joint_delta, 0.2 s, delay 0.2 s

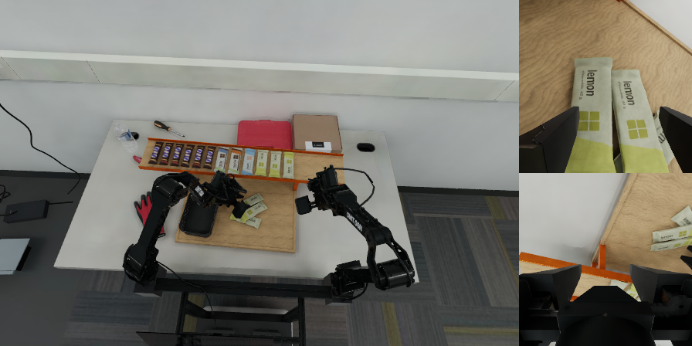R joints 17 80 42 -27 -1 -2, 290 -244 253, 40 14 -90, -33 94 0, 64. L joints -31 138 56 30 29 7, 341 32 91, 22 -70 -67, -79 -54 30, 59. Camera -164 -39 1213, 51 1 -86, 7 -100 3

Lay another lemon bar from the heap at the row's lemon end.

R500500500500500500501 L514570560504514508501
